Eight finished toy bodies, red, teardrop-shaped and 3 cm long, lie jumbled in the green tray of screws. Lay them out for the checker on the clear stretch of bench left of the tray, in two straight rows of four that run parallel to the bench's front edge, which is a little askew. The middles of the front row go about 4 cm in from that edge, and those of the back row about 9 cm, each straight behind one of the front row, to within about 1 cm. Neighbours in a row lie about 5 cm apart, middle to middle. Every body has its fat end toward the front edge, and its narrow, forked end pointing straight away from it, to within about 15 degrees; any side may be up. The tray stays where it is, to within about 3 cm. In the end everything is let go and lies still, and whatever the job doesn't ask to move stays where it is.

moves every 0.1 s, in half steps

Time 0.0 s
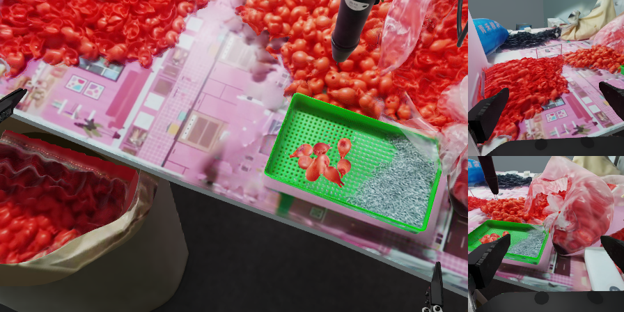C569 R571697294513533594599501486101e520701145 L427695358561526574577502436100e351704220

R482510517487496495460
R464522537472490493460
R451518547469484490460e638434506
R451518547469484490460e676368499
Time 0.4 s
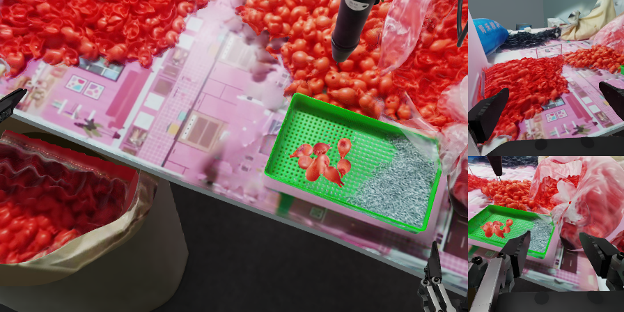C569 R566701300509548587600495492054e539692147 L427695358561526574577502436100e351704220

R450530543466484489469
R450534539465482492482
R452530540468480493494e640344582
R460530541467482491500
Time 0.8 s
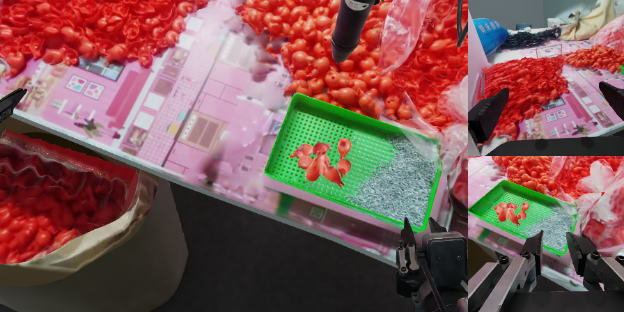C569 R555707308502567574599490506030e570659159 L427695358561526574577502436100e351704220

R461532540468482493500
R464526541470480492500
R469528541471480494500
R469528541471480494500
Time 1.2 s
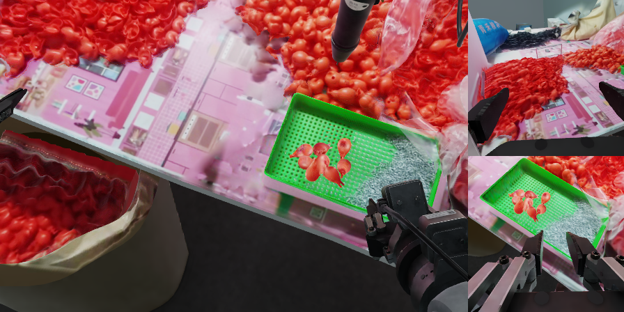C569 R546713316494582557597490523030e583624186 L427695358561526574577502436100e351704220

R471526538471482496500
R478518537479484497500e474394623
R483516530484488499500e465410600
R501510515490494498500
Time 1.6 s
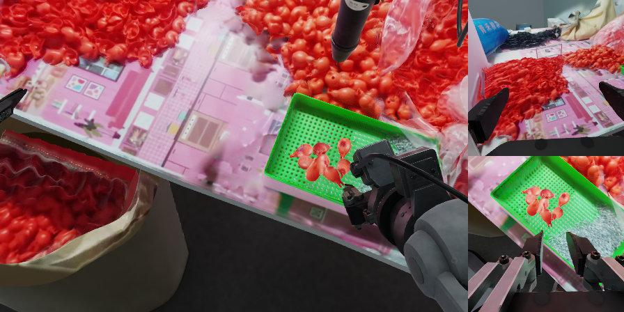C569 R540716321490589544593494535030e579604210 L427695358561526574577502436100e351704220

R499508512493496499500
R491510513491494500500e472456553
R487508515491492500500e464448559
R499506512493494499500
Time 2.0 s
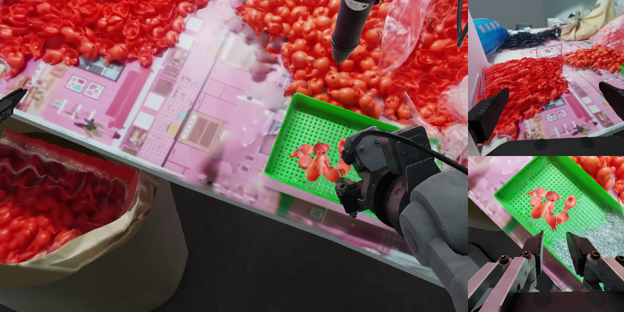C569 R538718324487592538592496540030e574597219 L427695358561526574577502436100e351704220

R498506510494496501500
R496506511494496501500e470470540
R493504512493496499500e464462546
R500504509495496498500
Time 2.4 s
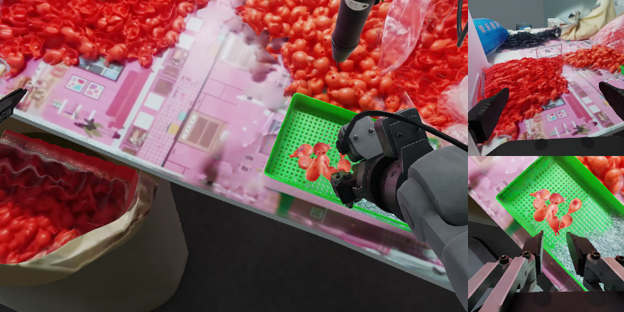C569 R536719325486593534590498543030e569592226 L427695358561526574577502436100e351704220

R502502504
R503502501e490492507
Re490490507
hold
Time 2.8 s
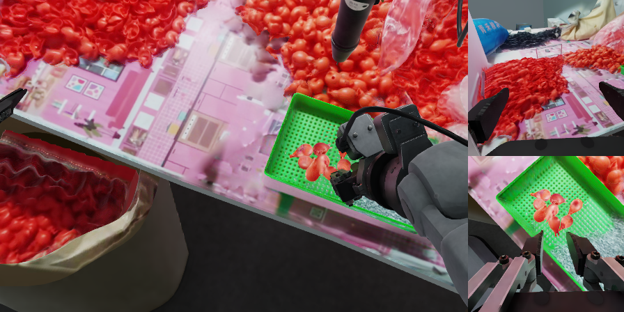C569 R536719326485593533590499544030e567591229 L427695358561526574577502436100e351704220

hold
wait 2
R503506512496516495500
R507514523492532493500
R499518527491534491500
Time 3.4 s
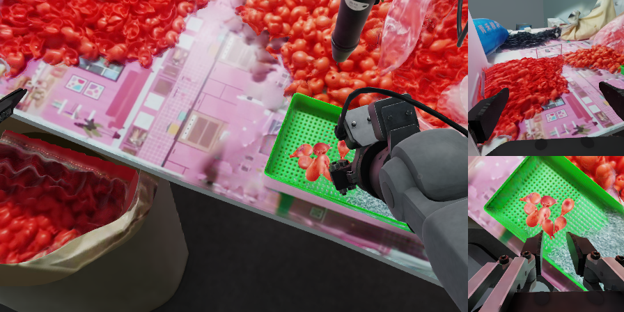C569 R537721329494595531596497529030e564590234 L427695358561526574577502436100e351704220

R502520528491534491500e441474572
R500518529493532490500e433474573
R509516529495534489500
R505512515497520495500
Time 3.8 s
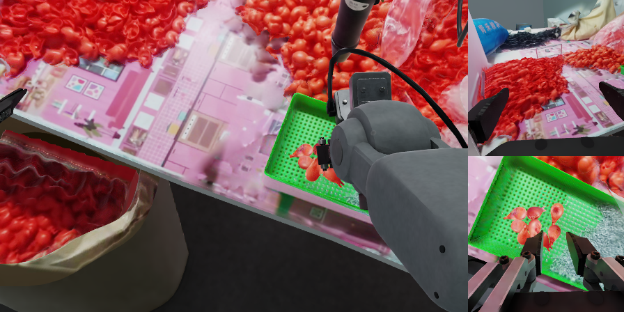C569 R538724334506596527600492506030e554587247 L427695358561526574577502436100e351704220

R501510517497516495500
R504510518497522495500e475504536
R499510521499520494500
R501506511500512496500
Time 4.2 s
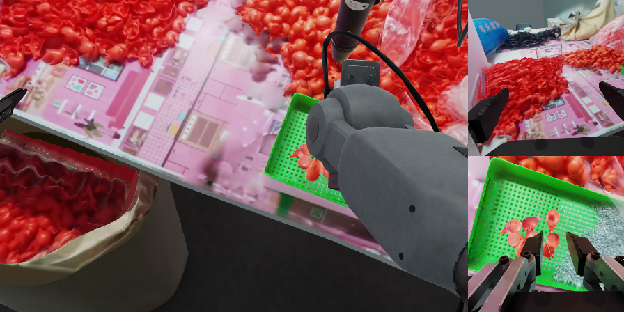C569 R538726337513596524599488492030e550588252 L427695358561526574577502436100e351704220

R500506509500508496500e515522508
R503506512500512496500e522530509
R495510513499516498500
R498508514501516497500
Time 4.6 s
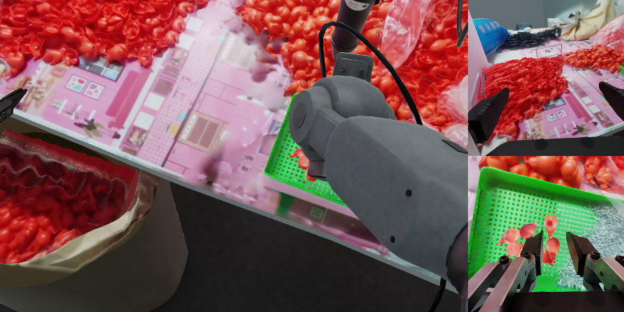C569 R539727339519596523597485482030e551591255 L427695358561526574577502436100e351704220

R499506512500512496500e521534512
R500506504501506497500e528532502
R493506503
hold
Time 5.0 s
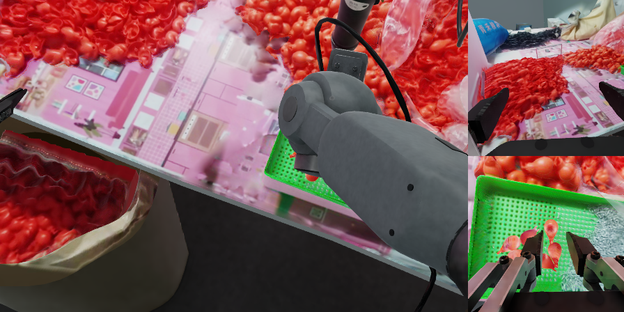C569 R539727341521595522596484478030e553595257 L427695358561526574577502436100e351704220

hold
hold
R500520504
R502538510
R506542508e528552513
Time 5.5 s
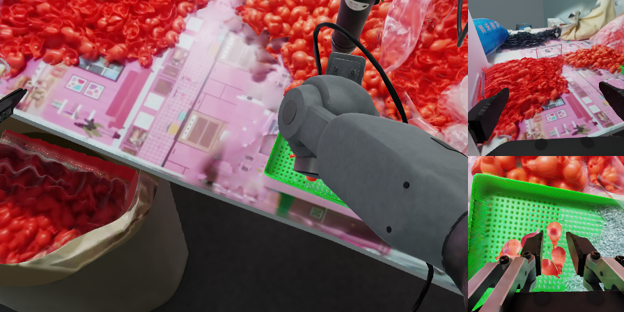C569 R539732342521595523596484478030e554598258 L427695358561526574577502436100e351704220

R508534507e536554505
R502522504
R500512504
R504504503500500500481
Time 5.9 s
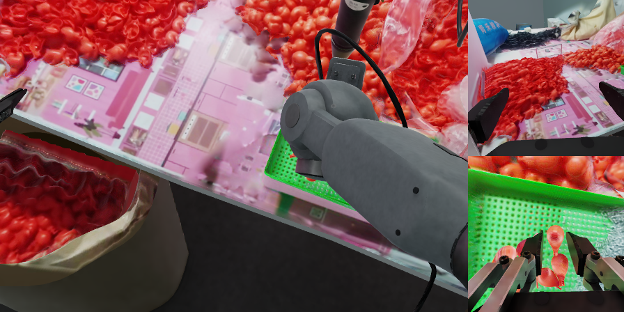C569 R540736343521595522596484478027e558605259 L427695358561526574577502436100e351704220

R503502501500500500481e512514497
R500500500499500498487e512514497
R500502500498500501492
R498500501498498501492
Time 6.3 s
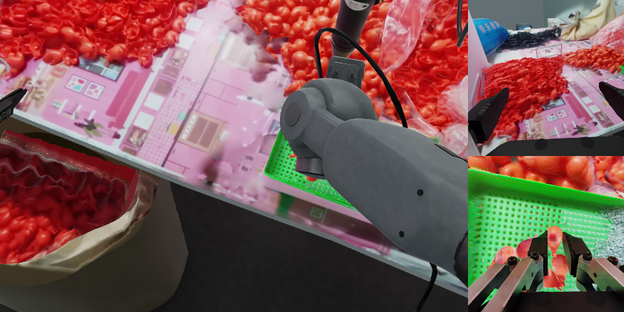C569 R540736343521595522596484478020e560606259 L427695358561526574577502436100e351704220

R502500499500500500492
R497480493
R492460488
R485440487
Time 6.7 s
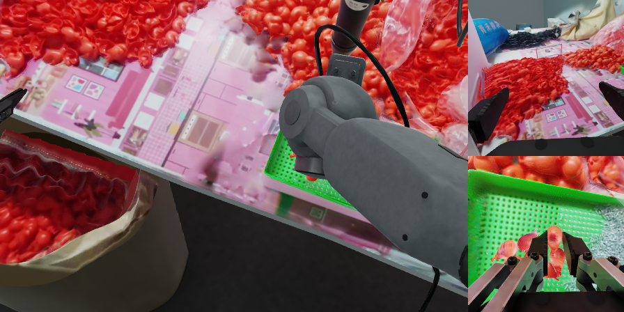C569 R539731341521595522596484478020e560604257 L427695358561526574577502436100e351704220

R482432484e516480464
R487456491e517496474
R490486498
R496500497
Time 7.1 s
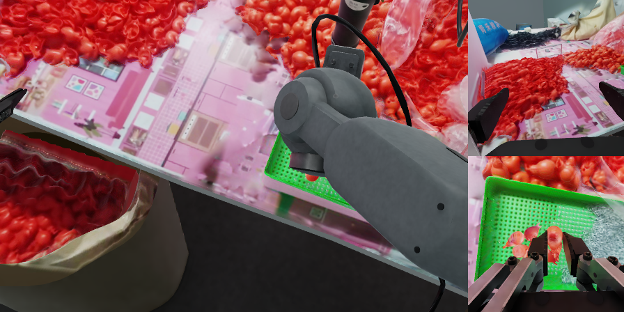C569 R538724340521595522596484478020e562601253 L427695358561526574577502436100e351704220

hold
hold
hold
hold
R500500500490456487490
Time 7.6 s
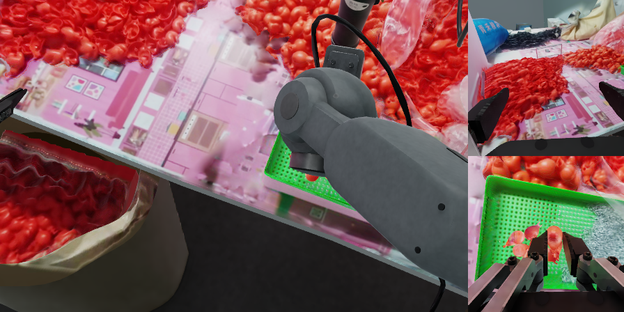C569 R537724339521595522597482485020e561601253 L427695358561526574577502436100e351704220

R500500500479412474490
R502500499476400472490
R500500500474402473490e392404529
R518492496472392464490e397416526
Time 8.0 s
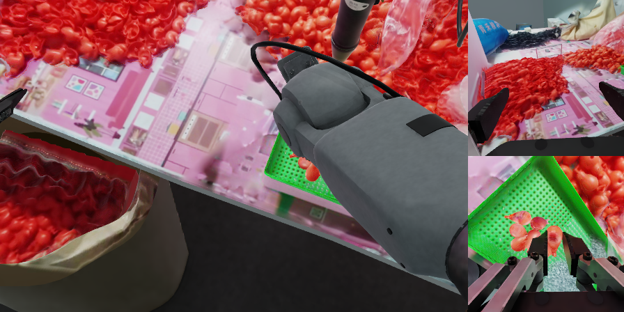C569 R536725340522595523580469552020e551592256 L427695358561526574577502436100e351704220

R523492493471386463490e416442519
R488494493477412473490e430462520
R455494494480440485490e441476521
R461494503491474495490
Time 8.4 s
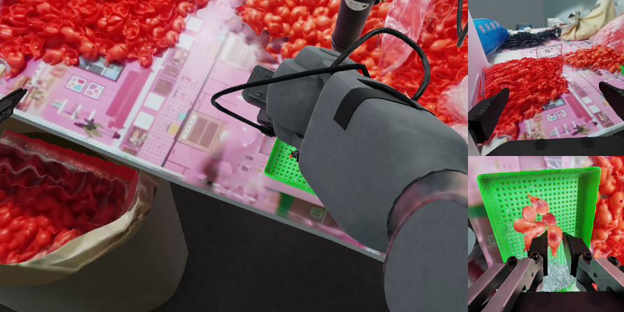C569 R533724339523595522538471588020e538585260 L427695358561526574577502436100e351704220

R458494509497484499490
R440498508496478500490
R425498511494474501490
R430496511493474499490
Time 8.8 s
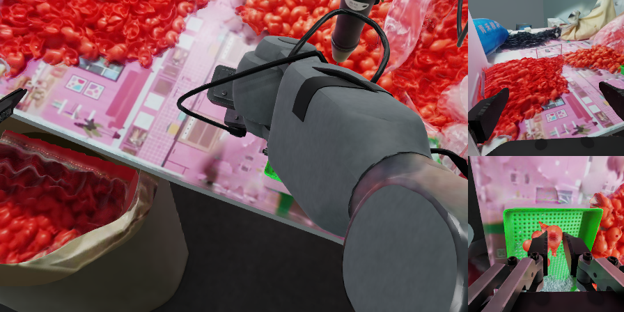C569 R521723341520596521524474594020e533585263 L427695358561526574577502436100e351704220

R428498512493474499490e491514519
R427498510496476500490e500520520
R425500509495476503490
R425500509494474501490
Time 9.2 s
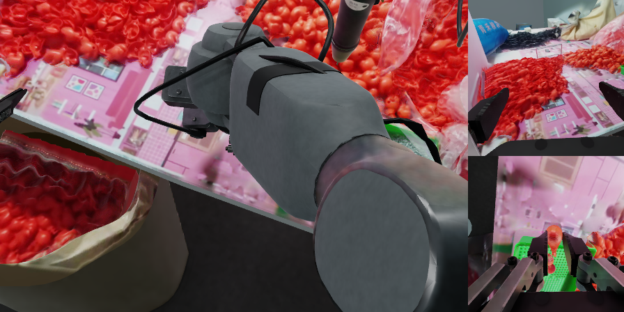C569 R506723342516597520506479598020e530588267 L427695358561526574577502436100e351704220

R428500512496474500490e493522523
R429500509496474502490e504528522
R422500508495476504490
R427498510496476502490
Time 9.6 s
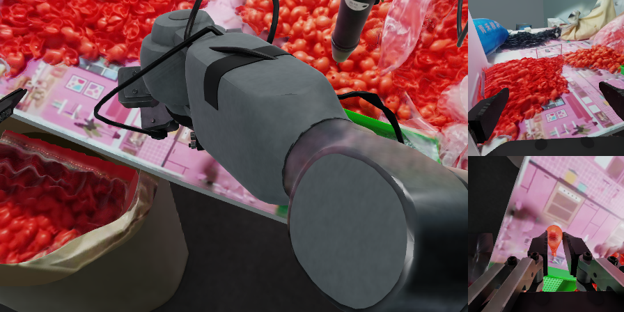C569 R492723344512597519488482598020e528592271 L427695358561526574577502436100e351704220

R429498509497472499490e506540526
R426500508496468502490e518554529
R441502506495478504490
R448504507495476504490
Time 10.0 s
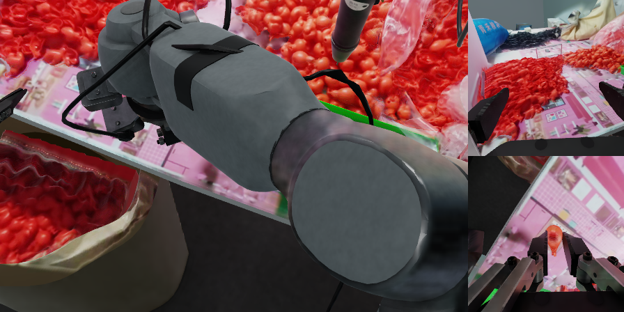C569 R480723345508598518469485594020e529600276 L427695358561526574577502436100e351704220

R444506508496466502490e513556527
R438512505495464504490e515566528
R444516504496464506490
R461518505498464505490
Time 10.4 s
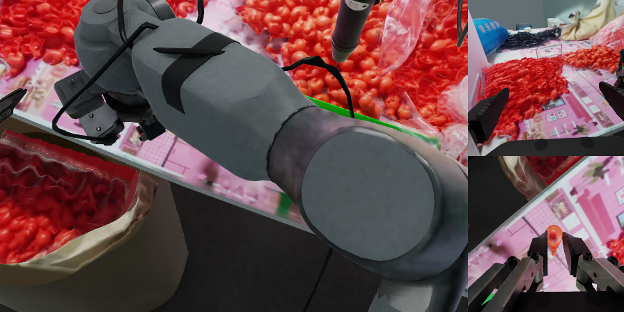C569 R469726347501599517446486583020e531610281 L427695358561526574577502436100e351704220

R466520503497464504490e508552516
R474522501497464504490e511552515
R477522502498464505490
R488520503500464504490
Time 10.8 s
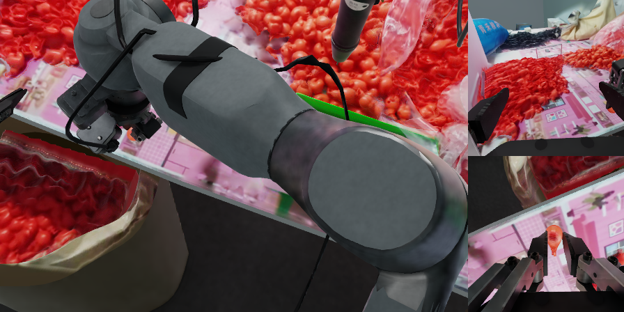C569 R463730348493599515425485565020e532619284 L427695358561526574577502436100e351704220

R493520503502464504490e515540504
R496522500502464504490e521548503
R493520499499466507490
R496518500501468506490
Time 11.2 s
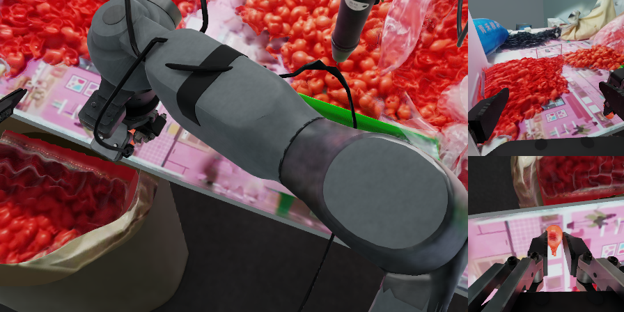C569 R461734348486598513411482542020e535626284 L427695358561526574577502436100e351704220

R502516504502472504490
R503514501501478502490e515538499
R504514503503490501490e515544499
R496514500
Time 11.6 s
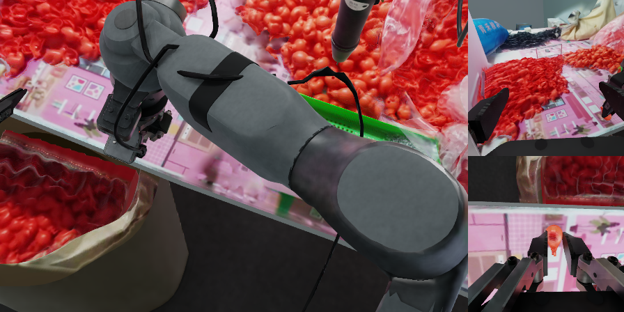C569 R462737349483598513407480531020e537632284 L427695358561526574577502436100e351704220

R497512499
R497508499
R500504500e503516501
Re503514501
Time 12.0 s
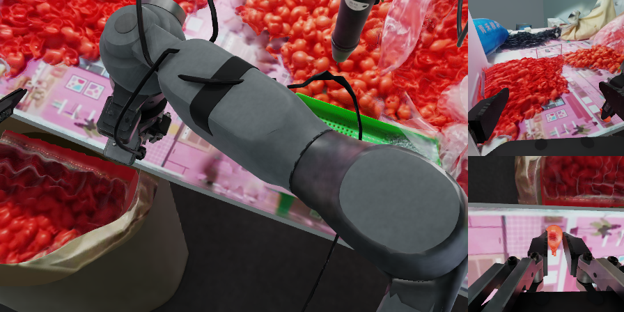C569 R461738349483598513407479531020e538634284 L427695358561526574577502436100e351704220

hold
hold
hold
R502502499499500498514
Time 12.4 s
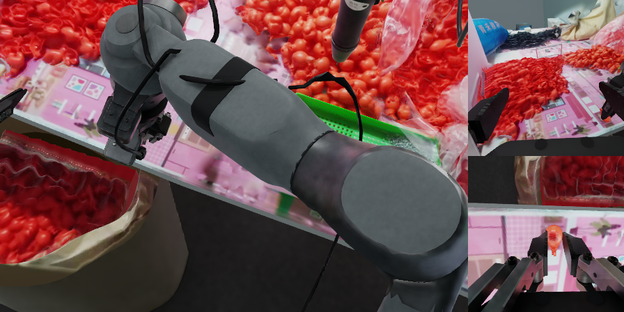C569 R461738349483598513407479531021e538634284 L427695358561526574577502436100e351704220

R502500499499500498511
R500498500500500500507
R498494501e508522498
R504470498e514512493
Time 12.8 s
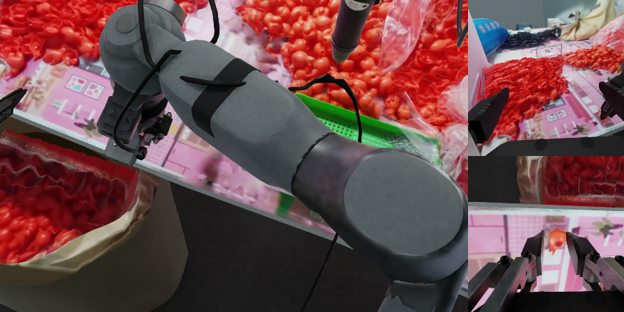C569 R462737348483598512407480531029e539635284 L427695358561526574577502436100e351704220

R506448495
R530434493498516501500
R552432489496532497500
R567458486498530496500
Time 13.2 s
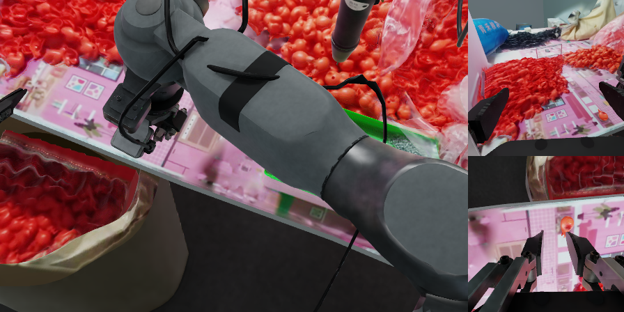C569 R470726346486598513413481545029e545631280 L427695358561526574577502436100e351704220

R566480485499524498500
R570494480499522498500
R547494487499514498500
R547496487499514498500e526478475
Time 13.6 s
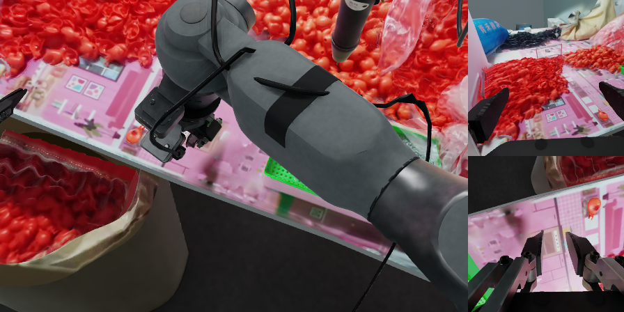C569 R482725343489598514420483557029e554629273 L427695358561526574577502436100e351704220

R559498484499520498500e533474467
R576498484499524498500
R547496487500516500500
R547496487499516498500
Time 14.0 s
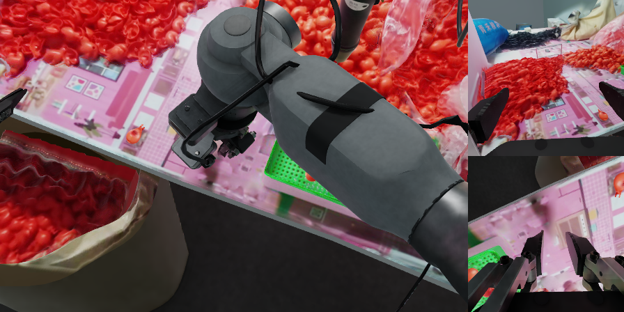C569 R494725340492599515429483568029e561626267 L427695358561526574577502436100e351704220

R557496484499522498500
R574498483499526498500e533478458
R543498489498514501500e517476474
R544496490499518498500
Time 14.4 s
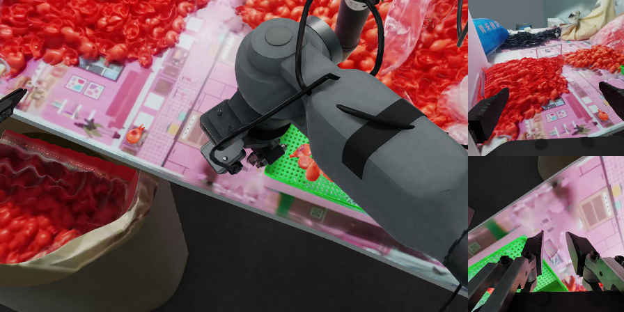C569 R506725337494599515440485578029e566623260 L427695358561526574577502436100e351704220

R558496488501528497500
R551496487500522500500
R542498487500524500500
R550496488502534499500
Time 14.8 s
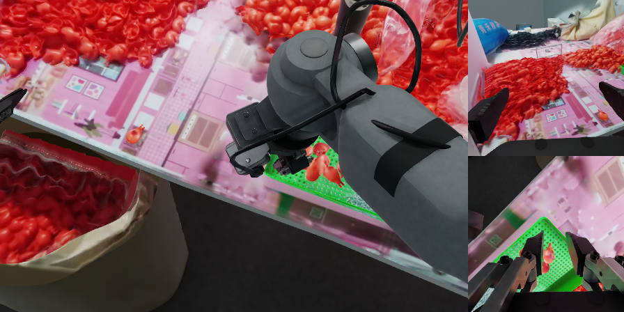C569 R516725335499599516457485589029e570623254 L427695358561526574577502436100e351704220

R551496487502538499500
R545498488501538502500
R535498490503536501500
R533498491502538499500e509490478
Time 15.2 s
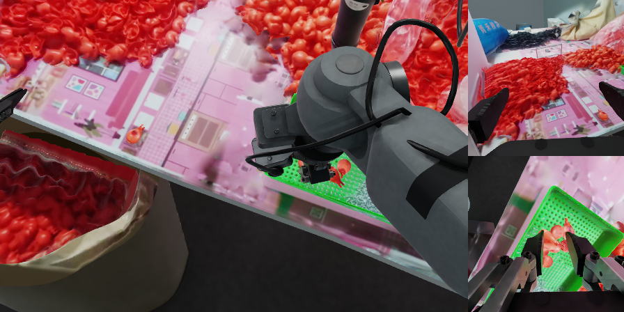C569 R526725332503598517484483597029e574623248 L427695358561526574577502436100e351704220

R524498491503536501500e506488484
R524498495504536500500
R522500494503538501500
R517500494504536503500
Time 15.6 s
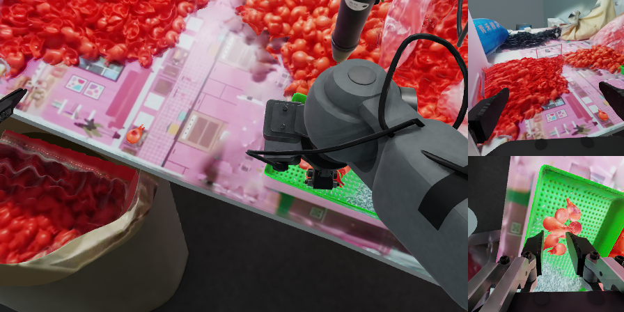C569 R531725330508598518512481597029e575622245 L427695358561526574577502436100e351704220

R510498498503520501500
R507498497503518501500e482440500
R508498498504524503500e461396507
R527496496503522496500
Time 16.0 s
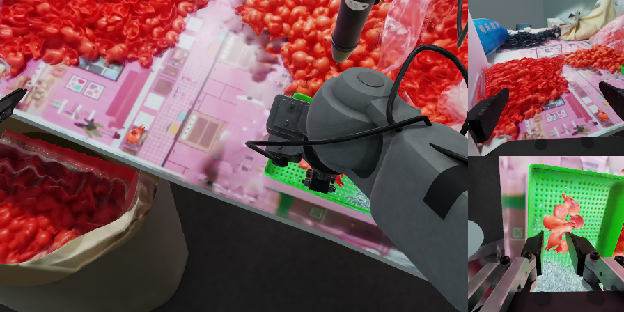C569 R532726330509598519528479594029e572612245 L427695358561526574577502436100e351704220

R527500496505522496500
R516504497504526498500e459432511
R516502497504524498500e460440510
R513498500502512499500
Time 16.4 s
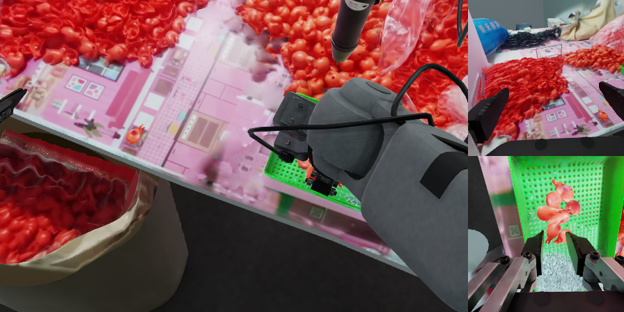C569 R535727329513597520543477587029e566601247 L427695358561526574577502436100e351704220

R505498497
hold
R498496501
R498498501
R496498502
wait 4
R502518508502496499500
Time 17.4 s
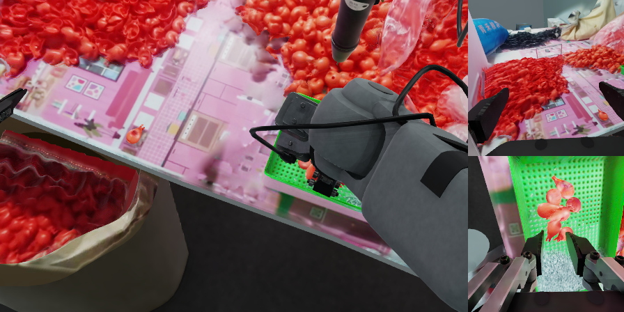C569 R535727329513597520543476587029e564600247 L427695358561526574577502436100e351704220

R502536514501494497500
R504542509e472496535
R505536506e467486533
R512520503
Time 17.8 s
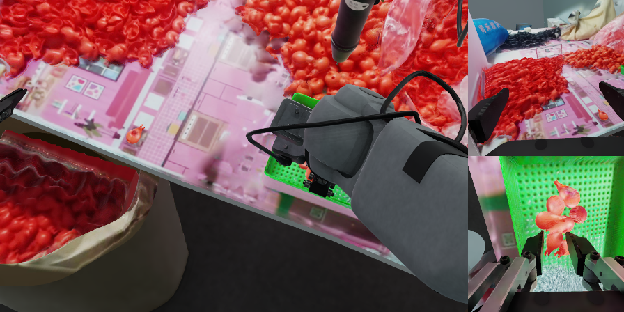C569 R535734331513597520541476588029e561600252 L427695358561526574577502436100e351704220

R510512502
R503508501500500500482e481488511
R502506499498500501482e482486508
R509500500499500498487
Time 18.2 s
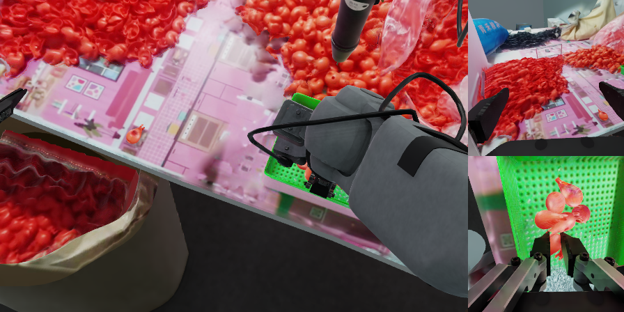C569 R535735331512597520541477588016e558598254 L427695358561526574577502436100e351704220

R507500501
R504500500
hold
R500478496500500500506
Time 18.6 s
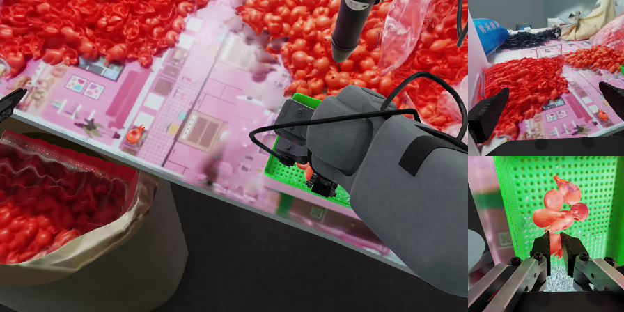C569 R536735331513597520541477588016e558597254 L427695358561526574577502436100e351704220

R498458490
R495442489e467442478
R493438486e456432477
R503462492
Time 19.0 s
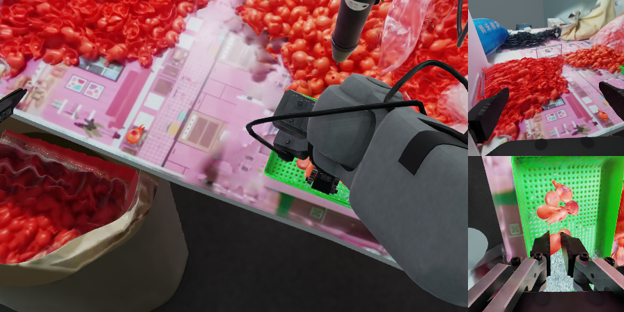C569 R535724330512597520541476588016e553588250 L427695358561526574577502436100e351704220

R503488496
R500504496
R498502496
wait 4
R474500510499484498500
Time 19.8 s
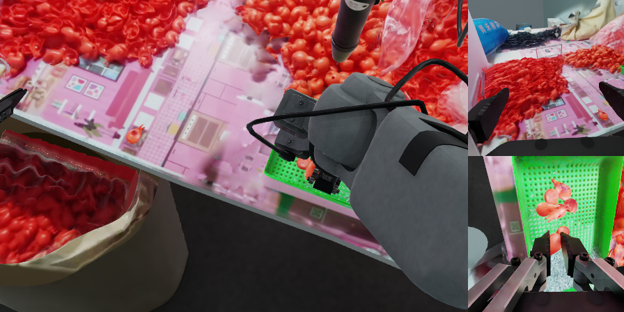C569 R534724329513597520539477589015e552587250 L427695358561526574577502436100e351704220

R448498520497468495500
R432496530497464495500
R433496531498468496500
R444498526499474498500
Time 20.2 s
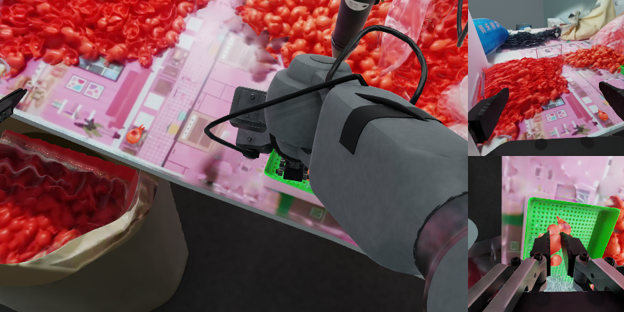C569 R522723334511597521517478596015e544586257 L427695358561526574577502436100e351704220

R442498527499476498500
R437500530500472496500
R440498528500474496500e491522528
R442498527499474498500e502530528
